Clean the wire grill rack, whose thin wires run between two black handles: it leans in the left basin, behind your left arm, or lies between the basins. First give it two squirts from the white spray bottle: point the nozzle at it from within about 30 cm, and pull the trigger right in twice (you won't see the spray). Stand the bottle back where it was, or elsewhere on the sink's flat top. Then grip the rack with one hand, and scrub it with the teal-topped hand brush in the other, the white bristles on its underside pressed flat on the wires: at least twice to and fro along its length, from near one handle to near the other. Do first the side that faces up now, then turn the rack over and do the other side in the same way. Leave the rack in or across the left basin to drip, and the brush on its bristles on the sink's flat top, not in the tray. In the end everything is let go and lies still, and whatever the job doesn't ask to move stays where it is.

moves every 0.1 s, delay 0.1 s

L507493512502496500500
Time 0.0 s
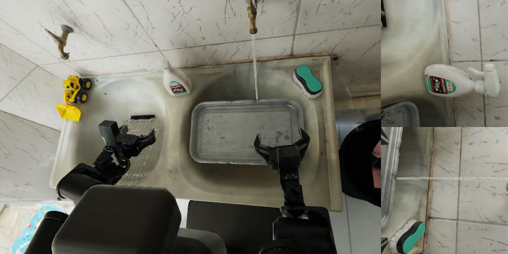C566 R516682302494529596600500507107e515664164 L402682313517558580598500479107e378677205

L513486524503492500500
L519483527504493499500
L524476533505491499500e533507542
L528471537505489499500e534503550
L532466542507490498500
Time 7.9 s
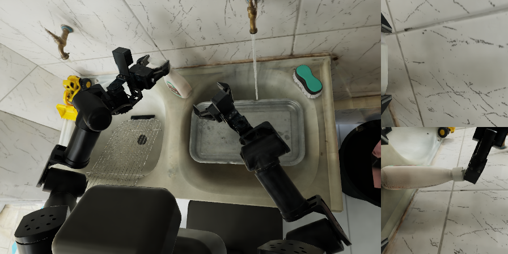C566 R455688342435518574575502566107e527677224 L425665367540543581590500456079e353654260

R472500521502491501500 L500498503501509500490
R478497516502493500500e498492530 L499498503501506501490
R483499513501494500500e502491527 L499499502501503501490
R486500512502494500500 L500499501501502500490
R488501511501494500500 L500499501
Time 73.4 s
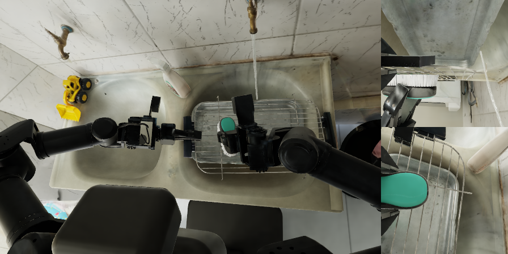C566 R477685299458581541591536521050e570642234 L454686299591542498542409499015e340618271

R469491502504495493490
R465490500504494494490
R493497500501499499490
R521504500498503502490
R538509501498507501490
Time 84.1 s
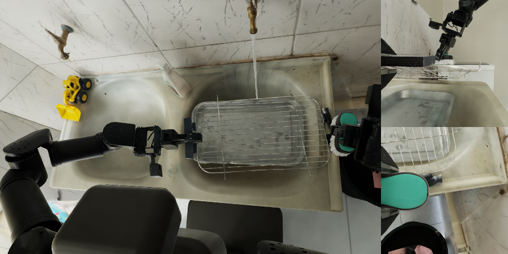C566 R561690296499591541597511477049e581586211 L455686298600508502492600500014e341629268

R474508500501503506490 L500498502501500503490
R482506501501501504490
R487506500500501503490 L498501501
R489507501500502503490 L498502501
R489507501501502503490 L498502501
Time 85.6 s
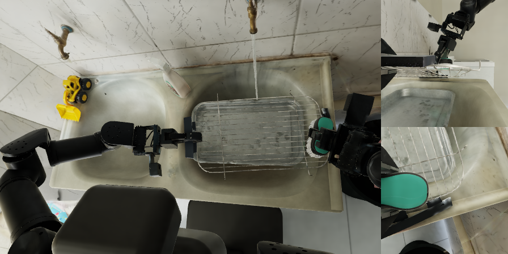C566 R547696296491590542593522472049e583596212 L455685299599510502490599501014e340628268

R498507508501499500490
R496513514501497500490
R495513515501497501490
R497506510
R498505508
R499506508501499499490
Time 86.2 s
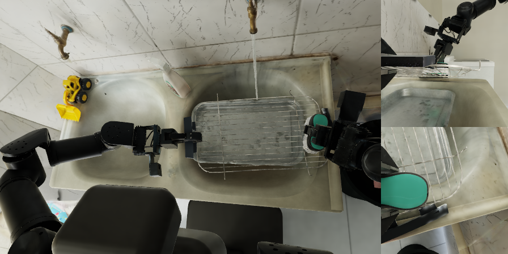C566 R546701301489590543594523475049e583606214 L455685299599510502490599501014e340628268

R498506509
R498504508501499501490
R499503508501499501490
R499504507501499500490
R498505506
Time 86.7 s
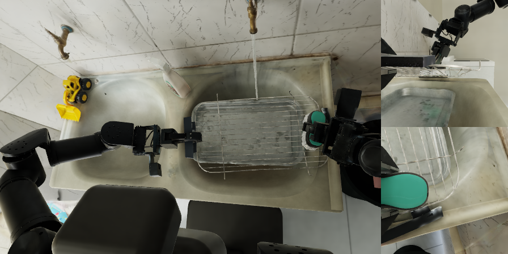C566 R545703305489589544595523478049e583612214 L455685299599511502489599501015e340628268

R497505503500499500490
R500500500500500500490
R500500500500500500490
R502498495
R502498496
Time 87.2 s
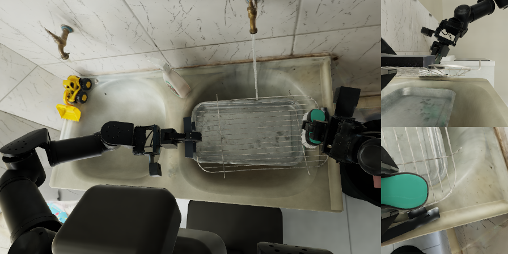C566 R545703306489589545595523479049e583613215 L455686299599511502489599501015e340628268

R501499498e500496499
hold
hold
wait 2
R500497500
R501495500
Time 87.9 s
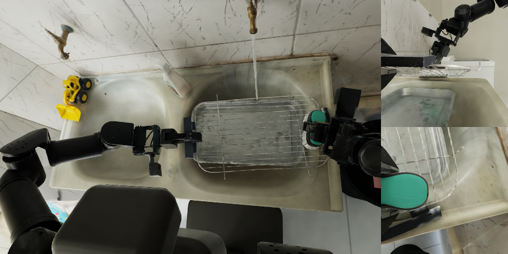C566 R545703305489589545595522479049e583612214 L455686299599511502489599501015e340628268

R502496501
R501497501
R501498501
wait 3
R499502502
R498504503
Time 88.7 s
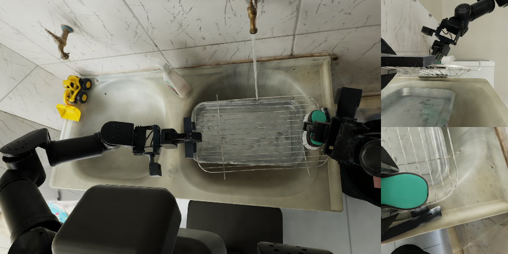C566 R546702304489589545595522479049e583611214 L455686299599511502489599501015e340628268

R497506503499499501490
R498505502
R499502502
R499502500
R499502499
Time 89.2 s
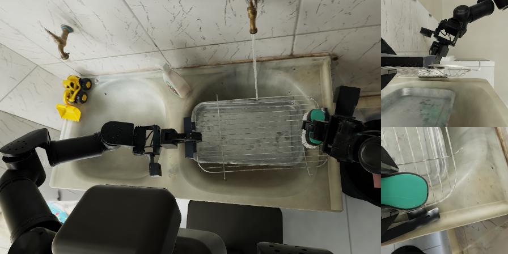C566 R545703306488589544595523479049e583613215 L455686299599511502489599501015e340628268

R499502499
R499502499
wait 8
R498499498502500507490
R496497498503499514490
R488497495501497508490
R476495496501495501490
R463491497502493500490
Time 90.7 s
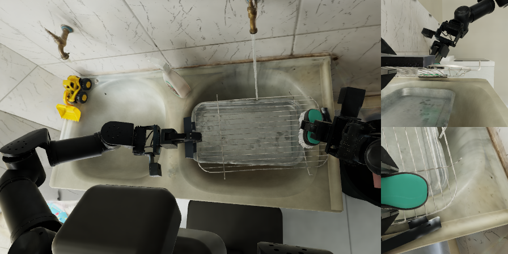C566 R541702306477585547592534483049e583611214 L455685299599511502489599501015e340628268

R472493498501495501490
R472493498501495501490
R467492499501494500490
R459490498502493501490
R472493499502495502490
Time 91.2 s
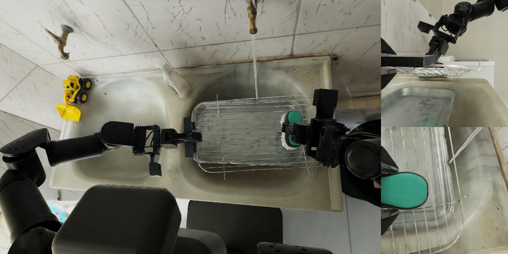C566 R526698305473585546594534493050e582616216 L455686299599511502489599501015e340628268

R472493498501495501490
R468492498501494500490
R459490498502492502490
R472493499501495501490
R473493498501495501490
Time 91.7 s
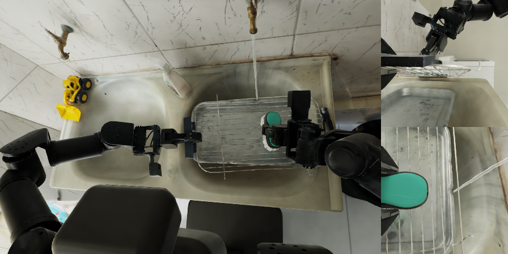C566 R511695304469583545594534503050e580625218 L455686299599511502489599501015e340628268

R467492497501493501490
R461491497502492501490e487529512
R472493499501495501490e490522508
R471493498501495502490
R468492498501494500490
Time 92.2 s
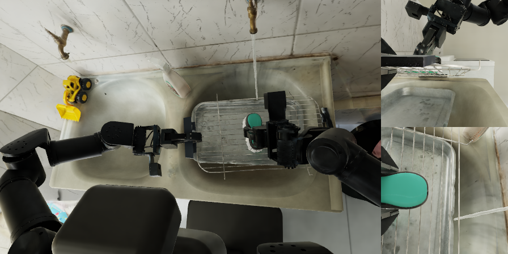C566 R497691303464582544593534512049e576636223 L455686298599511502489599501015e340628268

R461491497502493501490
R472493498501495501490
R473493498501495501490
R468492498501494500490
R464491497501493501490
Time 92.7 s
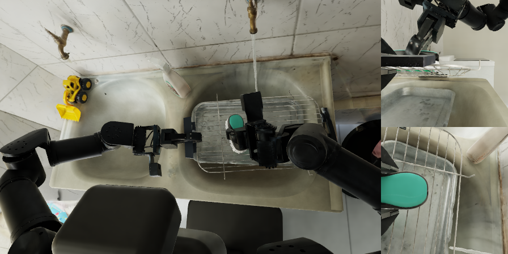C566 R483688302461582542592533522050e569644230 L455686298599511502489599501015e340628268

R473493498501494501490
R480496499501496498490
R482497499502497496490
R481497498502497497490
R484497498501497498490
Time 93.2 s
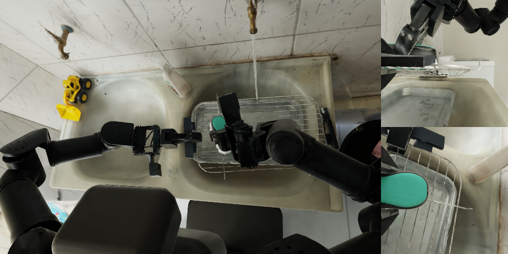C566 R471685302460582542591529529049e562650238 L455686298599511502489599501015e340628268

R487498498501497498490
R491499499
R492499499500499498490
R493500499
R494500499500499499490
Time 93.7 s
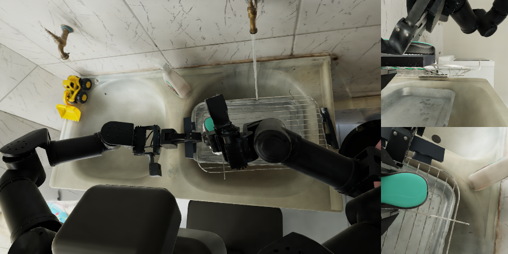C566 R466684301462582542591525533049e558652243 L455686298599511502489599501015e340628268

R497502499501499498490
R499503499501500496490
R499505499500500497490
R499506499
R500506498
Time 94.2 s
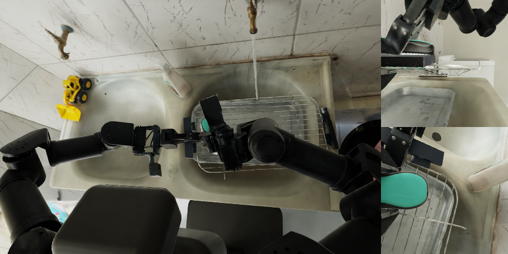C566 R464684301465583543592522534049e556652244 L455686299599511502489599501015e340628268

R501505498
R501505498
R501505498
R501505498
R501505498
R501505498
R501505498
R501505498
R501505498
R501505498
R501505498
R501505498
R516507499498503501490
R531508499497505504490
R542510500496507503490
R532509500497506501490 L499502501
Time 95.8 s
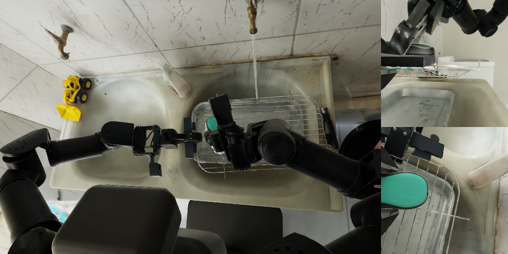C566 R470684302462582543591527530049e561650240 L455685298599510501490599501014e340628268

R529509500497505500490 L499503501
R534510500498506500490 L498503501
R540512501498508499490 L498503501
R528509499498505499490 L499502501
R527509499498505499490 L499502500
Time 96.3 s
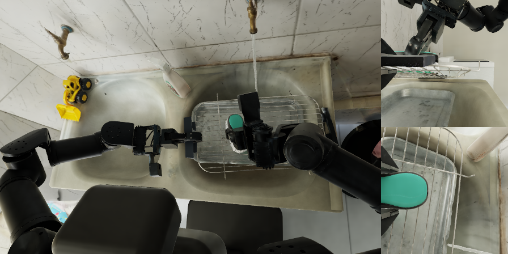C566 R486688303465583544594529520049e570643230 L455685298599510501490599502014e340628268

R533510500498507499490 L499502500
R540512501498508499490
R528508500498505499490
R529509500498505496490
R533510501498506495490
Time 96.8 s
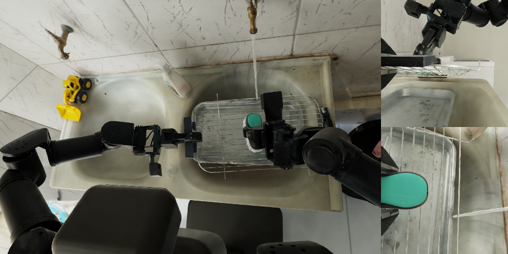C566 R499692303470584545595529511049e576635223 L455685298599510501490599501014e340628268

R539512501498508494490e507488488
R526508500499505496490e504494491
R526508499499505494490
R534509500498507490490
R540510501497508488490
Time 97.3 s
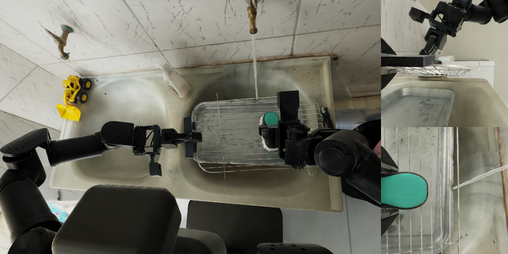C566 R514695304482587546598519501049e578631220 L455686298599511502489599501015e340628268

R524506500498505493490
R524506499498504498490
R531509500498506500490
R541511501498508499490
R528508499498505499490
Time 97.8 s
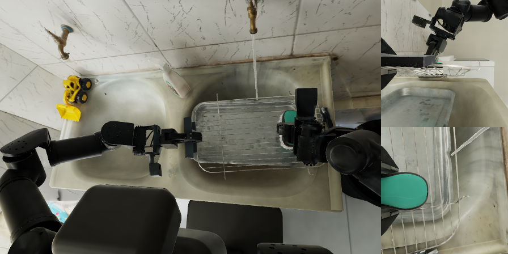C566 R528699305493589545599512490049e580626218 L455686299599511502489599501015e340628268

R528509499499505502490
R532510500500506507490
R541513498499508507490
R530510497498505504490
R513504496500502508490
